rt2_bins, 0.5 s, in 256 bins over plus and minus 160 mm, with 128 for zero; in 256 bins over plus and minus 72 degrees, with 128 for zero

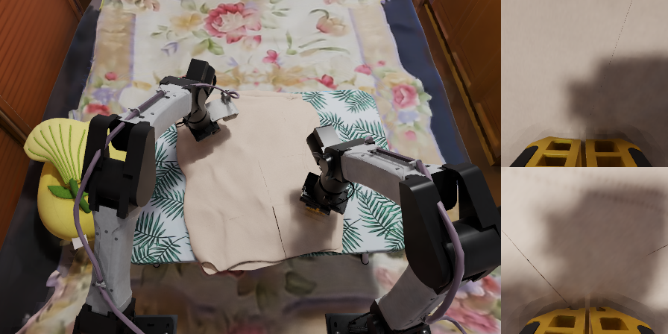R 278 -158 296, 1 10 -100, -40 -91 -9, 0. L 506 120 299, 29 -7 -95, -84 -49 -22, 0. Camera -44 4 1065, 49 -1 -87, -1 -100 0

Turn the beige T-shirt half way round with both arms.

0 195 107 128 123 123 176 255 65 145 129 125 139 177 255
